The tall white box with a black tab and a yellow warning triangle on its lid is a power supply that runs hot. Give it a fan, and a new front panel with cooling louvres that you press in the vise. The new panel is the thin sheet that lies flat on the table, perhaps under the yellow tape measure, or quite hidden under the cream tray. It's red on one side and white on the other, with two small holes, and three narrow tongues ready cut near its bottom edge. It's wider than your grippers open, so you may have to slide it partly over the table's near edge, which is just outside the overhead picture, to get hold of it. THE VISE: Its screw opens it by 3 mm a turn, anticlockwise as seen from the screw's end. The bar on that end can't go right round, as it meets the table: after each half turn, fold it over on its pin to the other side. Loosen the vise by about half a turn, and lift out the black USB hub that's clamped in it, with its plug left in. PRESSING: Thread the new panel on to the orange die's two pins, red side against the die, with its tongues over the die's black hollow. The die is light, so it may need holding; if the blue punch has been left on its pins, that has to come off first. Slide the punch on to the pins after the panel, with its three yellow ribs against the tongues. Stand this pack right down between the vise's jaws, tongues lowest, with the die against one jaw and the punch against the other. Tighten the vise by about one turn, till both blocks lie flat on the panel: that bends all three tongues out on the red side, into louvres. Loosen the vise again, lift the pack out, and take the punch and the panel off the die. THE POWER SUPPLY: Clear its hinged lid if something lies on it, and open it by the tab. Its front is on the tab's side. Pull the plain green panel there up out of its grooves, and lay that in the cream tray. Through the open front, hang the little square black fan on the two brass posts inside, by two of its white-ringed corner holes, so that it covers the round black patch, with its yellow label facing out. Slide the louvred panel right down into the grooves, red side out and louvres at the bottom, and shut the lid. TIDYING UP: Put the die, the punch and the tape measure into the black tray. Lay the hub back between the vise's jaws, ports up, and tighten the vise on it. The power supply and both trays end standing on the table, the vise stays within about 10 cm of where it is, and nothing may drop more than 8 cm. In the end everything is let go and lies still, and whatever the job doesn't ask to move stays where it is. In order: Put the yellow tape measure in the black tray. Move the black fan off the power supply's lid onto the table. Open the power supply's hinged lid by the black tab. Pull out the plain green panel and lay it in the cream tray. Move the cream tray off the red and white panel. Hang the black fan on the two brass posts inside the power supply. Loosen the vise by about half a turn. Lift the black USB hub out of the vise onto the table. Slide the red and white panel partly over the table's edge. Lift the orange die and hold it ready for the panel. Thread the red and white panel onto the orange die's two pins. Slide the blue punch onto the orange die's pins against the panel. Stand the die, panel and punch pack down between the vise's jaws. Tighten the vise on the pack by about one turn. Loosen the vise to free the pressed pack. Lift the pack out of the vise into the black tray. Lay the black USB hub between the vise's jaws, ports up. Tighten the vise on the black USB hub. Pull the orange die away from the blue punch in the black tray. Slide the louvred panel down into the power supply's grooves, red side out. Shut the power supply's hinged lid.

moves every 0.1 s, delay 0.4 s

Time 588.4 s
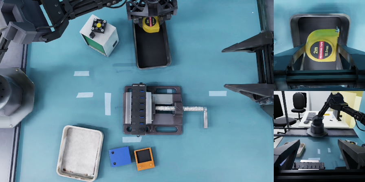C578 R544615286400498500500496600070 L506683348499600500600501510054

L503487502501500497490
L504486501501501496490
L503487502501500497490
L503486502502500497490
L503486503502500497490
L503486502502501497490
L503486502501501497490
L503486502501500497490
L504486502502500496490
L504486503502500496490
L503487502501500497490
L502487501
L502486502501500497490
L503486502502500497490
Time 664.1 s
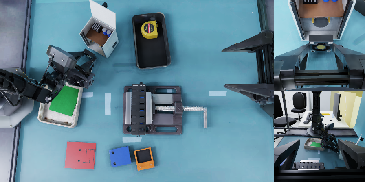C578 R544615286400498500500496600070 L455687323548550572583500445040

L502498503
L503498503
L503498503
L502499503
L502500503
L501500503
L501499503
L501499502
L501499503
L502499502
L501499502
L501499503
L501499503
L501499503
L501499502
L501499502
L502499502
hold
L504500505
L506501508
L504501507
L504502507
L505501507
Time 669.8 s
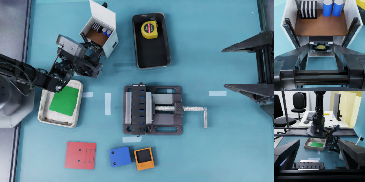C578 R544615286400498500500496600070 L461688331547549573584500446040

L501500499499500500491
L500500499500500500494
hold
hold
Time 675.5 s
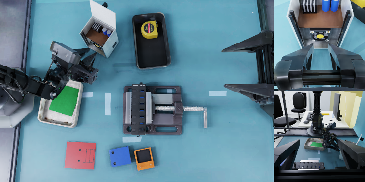C578 R544615286400498500500496600070 L458685326546549574585501447025

L498500499
L498499499
R500524494498498490500 L496494494
R500547489496496479500 L493487490
R500565484494496468481 L492484487
R501570482493496463481 L491484486
R502566483495498462489 L502473483495514498539
R501539488498500475500 L505478487495514498539
R501537489502500475500 L512470486493522497526
R501542488506500471500 L521476484496531504507
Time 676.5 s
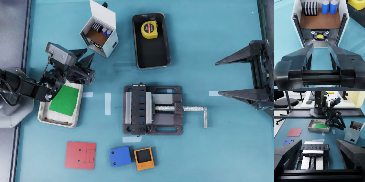C578 R544631283403524496497502600057 L456680323546548574585500447025

R501551486507500466500 L528479481499539509500
R501543488508500472500 L530488481504541514500
R500535490507500479500 L532491482506541516500
R500519494505499489500 L529494484509541518500
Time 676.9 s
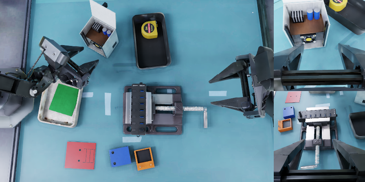C578 R544649279419558495500508600051 L460671317562552559571495429063

R499506497502499496500 L528495486510541518500
R499498498 L525499486510540518500
R499497499 L525498487509539517500
R498496499 L524498488509539516500
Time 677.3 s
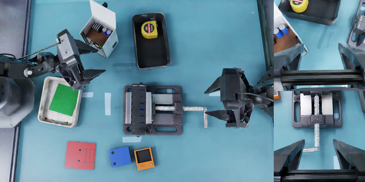C578 R545665275442582501502500600051 L470668310573563526528507404063

R499497499 L523498489510539516500
R499497499 L522499489510539517500
R498496499 L523499490511539517500
R499497499 L523500488511540516500
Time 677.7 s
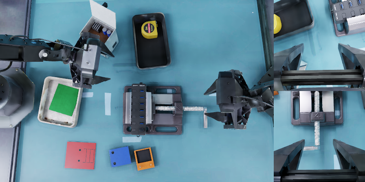C578 R545666275445583502502499600051 L478669303564577500475521406063

R499497499 L524500486511540516500
R499497499 L524500485511540517500
R499497499 L525502484511539517500
R499497499 L526507485511537517500
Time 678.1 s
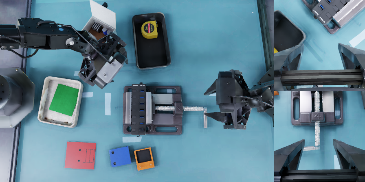C578 R545666275445583501502500600051 L485670299542590485429521433063

R499497499 L526511484510535517500
R499497499 L518506489506521511500
R499497499 L509499493503509504500
R499497499 L505493497
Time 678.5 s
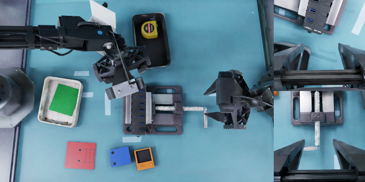C578 R545666275445583501502500600051 L491673294513598484403509478063

R499497499 L504493499
L504493498
L504493497
L503494497
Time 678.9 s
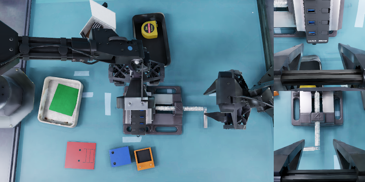C578 R544666275444583502502499600051 L495678291497600491400497502063

L503495498
L501495498
L501496498
L501496498
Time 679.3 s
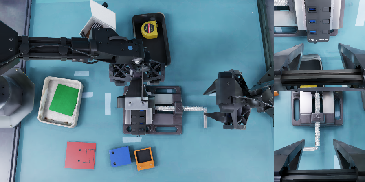C578 R544666275444583501502499600051 L496677291497600491400497502063

L501496498
L501496498
L502496498
L501496499
L501497499
L501498499
L500498499
L500498499
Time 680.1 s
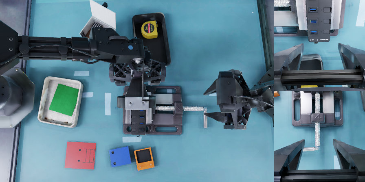C578 R544665275444583501501499600051 L496676291498600491400498502063

L500498499
L500498499
L500498499
L500498499
L500498499
L501497500
R502507496497510497500 L500498499
R504513492494519494500 L500498499
R504517489493529491500 L501497499
R504519490491536489500 L500498499
R505519491491540487500 L500498499
R505518492490542486500 L500498499
R506518491489544486500 L501497499
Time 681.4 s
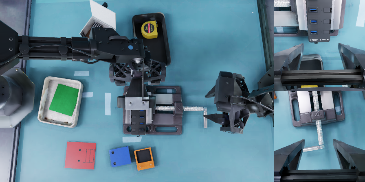C578 R545668273448585505519505598051 L496676291498600490400498502063

R506518491489545486500 L500498499
R507520491489545486500 L501498499
R507521491488544486500 L500498499
R506524493489542487481 L501497499
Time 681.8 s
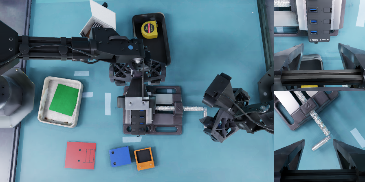C578 R546674269466593515565511575051 L496676291498600490400498502063

R506529495489540487481 L500498499
R504530499494525491490 L501498499
R503529503498512496500 L500498499
R502519504500505498500 L500498499
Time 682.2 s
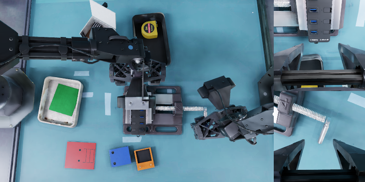C578 R548681265489599513595507529047 L496676291498600490400498502063

R505510504 L500498499
R507505505501502498500 L500498499
R507504505 L500498500
R507503506 L500498499
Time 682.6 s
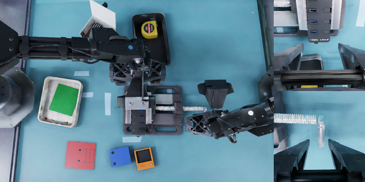C578 R548690264499600507600501503033 L496676291498600490400498502063

R506501505 L501497499
R507502506501502498468 L501497500
R506502505501502498468 L500498500
R505501505501502498481 L501498499
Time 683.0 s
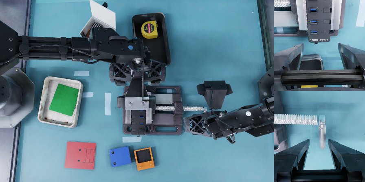C578 R547691263499600506600501502033 L496676291498600490400498502063

R501500504500502500491
R501500504500502500491 L500498500
R501500505500502500491 L500498500
R501500505
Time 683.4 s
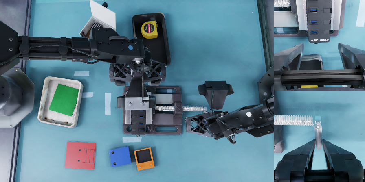C578 R549691264501600507600499502010 L496676291498600490400498502063

R501500504 L500498499
R501500505
R501500505
R501500505 L500498500
R501500505
R501500504 L500497500
R501500504
R501501504
R501501504 L501498500
R501500504 L501498500
R501500504
R501500504
R501500504
R501500504 L501498500
R501500504
R501501504
R500500504
R501500505
R500500504
R501501504
R500500504
R501501504
R501501505500501500514
R501500504500501500507
R501500504
R503500503
R504500502
R504500502
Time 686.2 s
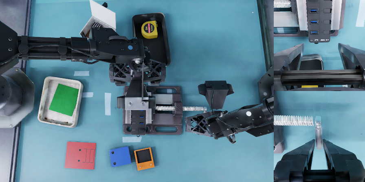C578 R549691264500600506600499501015 L496676291498600490400498502063

R503500502
R511500503500481499500
R518500505499461499500
R522498507498451498500
R523497509498449498500
R521496513498449497500
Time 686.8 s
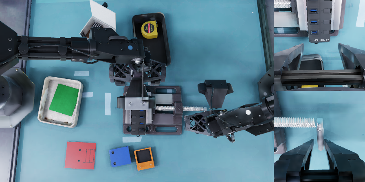C578 R548691264500600506600500504017 L496676291498600490400498502063

R520496515498449497500
R517495518499450497500
R515496519500450497500
R511495520500449497500
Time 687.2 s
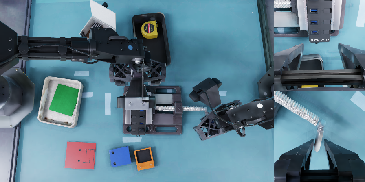C578 R554690266499600502578500562017 L496676291498600490400498502063

R508495521500450498500
R504495520500451503500
R500495519498452507500
R497496516493455515500
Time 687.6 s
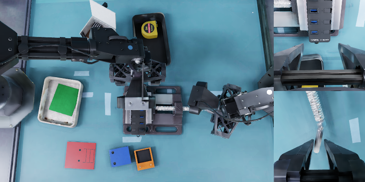C578 R558688271500600500522500598017 L496676291498600490400498502063

R494496514487458521500
R493497511482464520500
R495498507486479513500
R493499504482479512500
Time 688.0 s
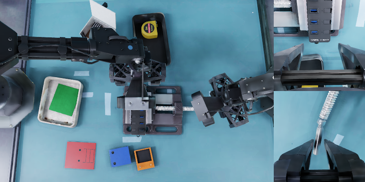C578 R558686277494600496456501590017 L496676291498600490400498502063

R492500499476468511500
R489499502470463510500
R485496499467462507500
R485495498466460504500
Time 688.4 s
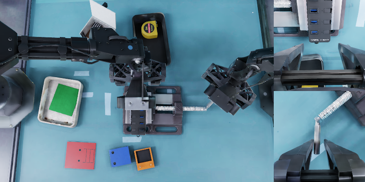C578 R555684281478594473420498560017 L496676291498600490400498502063

R490496496477474501500
R494497497488489499500
R499498496495497499500
R502498496497499499500
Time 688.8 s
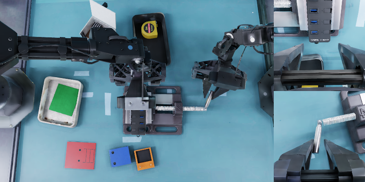C578 R552683283489576437401499516017 L496676291498600490400498502063

R503498496497500499483
R503498496497500499483
R502498497498500499491
R502498496498500499491
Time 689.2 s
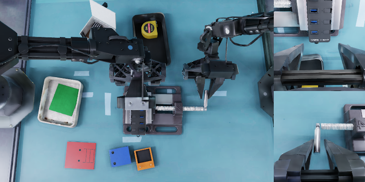C578 R549683283499567426400499500017 L496676291498600490400498502063

R502498496498500499490
R502498496
R503499496
R502498496
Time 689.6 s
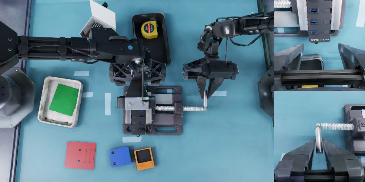C578 R549683283499567426400499500011 L496676291498600490400498502063

R503498496
R502498497
R502498496
R503499496
R503499496
R502498496
R502498496
R502498496
R502498496
R502498496
R502498496
R503499496
R502498496
R502498496
R502498496
R502498496
R502499496
R503499497
R503499496
R502498497
R502498497
R502498497
R502496496507500499490
R503494494516500499490
R501491494525500500490
R502491493528499500490
R501491491532498501490
R501491490535498500490
R501492489537497501490
R502493488538496501490
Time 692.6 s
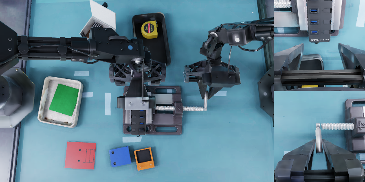C578 R549681282500581441400500501011 L496676291498600490400498502063

R502495488538496501490
R501496488538495500490
R501498487538494499490
R500499487537495498490
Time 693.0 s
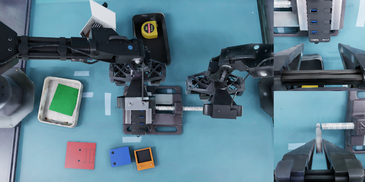C578 R550678279501598481400502503011 L496676291498600490400498502063

R500500488535495498490
R500501489532496498490
R500503491529496499490
R500503491528497499490
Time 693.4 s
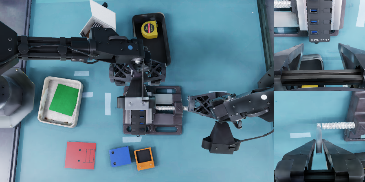C578 R550677275502596526400501504011 L496676291498600490400498502063

R500503494518497499490
R499503497508498499490
R499502498
R500502498
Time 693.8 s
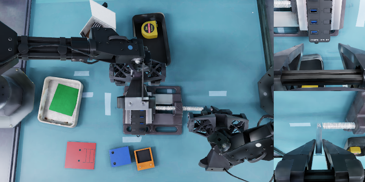C578 R550677272502580561400501502011 L496676291498600490400498502063

R500502499
R500503499
R500502499
R500502499
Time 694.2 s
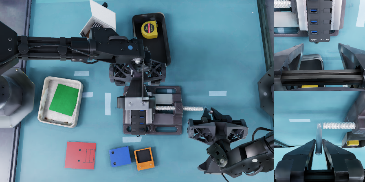C578 R550678271502572569400502501011 L496676291498600490400498502063

R499502499501499500514
R500503499501499500512
R500502499500499499509
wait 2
R498500499
R499502498478499500500
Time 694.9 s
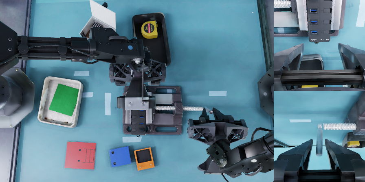C578 R550678271503572569400502501021 L496676291498600490400498502063

R498502496455499501500
R496499498439502503500
R496498498436504503500
R497497496435505503500
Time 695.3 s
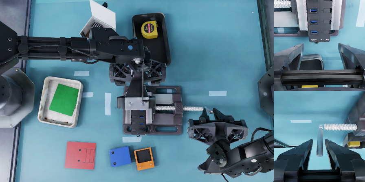C578 R551679271503575566400504501021 L496676291498600490400498502063

R496496494435506503500
R496495493434507502500
R496495493433507500500
R496495494456507499500
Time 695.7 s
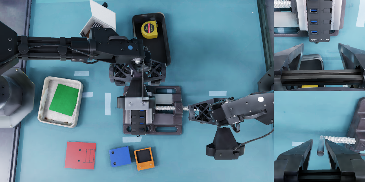C578 R551679270505600503400505495021 L496676291498600490400498502063

R497496495479506498500
R499499495494502499479
R500501497498501499479
R501501498499500499491
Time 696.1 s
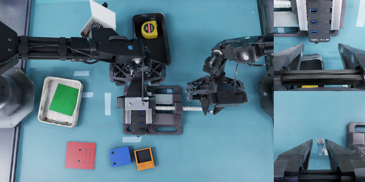C578 R551677270502574433400499496021 L496676291498600490400498502063

R501501498499500499492
R501501498499501499492
R501501498499500499492
R500503496508500499492
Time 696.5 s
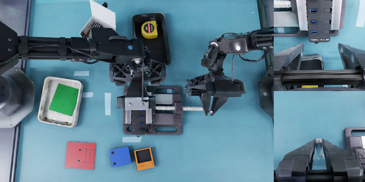C578 R550676269500567425400499499009 L496676291498600490400498502063

R501505493517500499492
R501507490526500500492
R502509491529499501492
R500510491533499501492
R501511492535498501492
R502514493537497500492
R502515494538497500492
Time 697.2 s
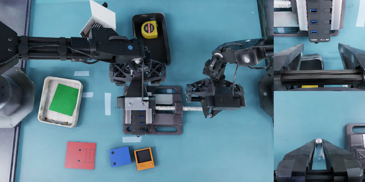C578 R550678267500581441400501500009 L496676291498600490400498502063

R502516496538497500492
R501516498538496500492
R502516501538496499492
R501516502538497499492
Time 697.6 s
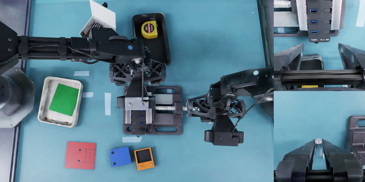C578 R550682264501598480400501503009 L496676291498600490400498502063

R501514504535498499492
R500513506532498499492
R501512506530499498492
R500511506528499499492
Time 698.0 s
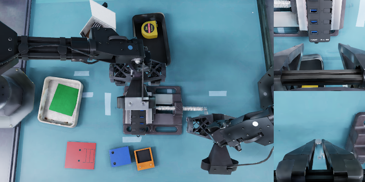C578 R550687263501596526400501502009 L496676291498600490400498502063

R500507505518500499492
R500503503508500500492
R500502502
R499501502
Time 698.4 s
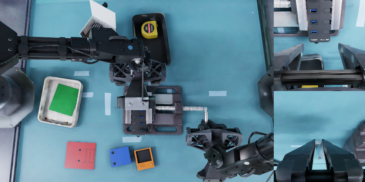C578 R550691264501579561400502500009 L496676291498600490400498502063

R500501502
R500501502
R500501502
R500501502
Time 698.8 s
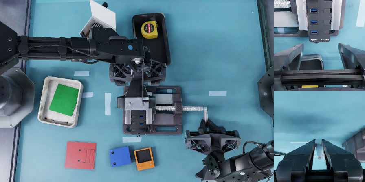C578 R550692264501572569400502500009 L496676291498600490400498502063

R500502502
R500502502
R500502502
R500501502
R500501502
R500501502500501500520
R500501502500501500520
R500501502500500500515
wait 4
R500492497
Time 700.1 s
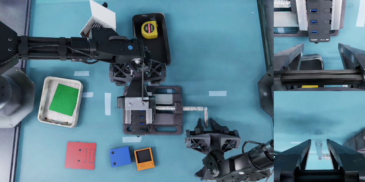C578 R551693265502572569400503500027 L496676291498600490400498502063

R499483493
R498476490 L500508499
R497471486 L501516499
R496474482485504508500 L500524497
R495478478471509513500 L498530496
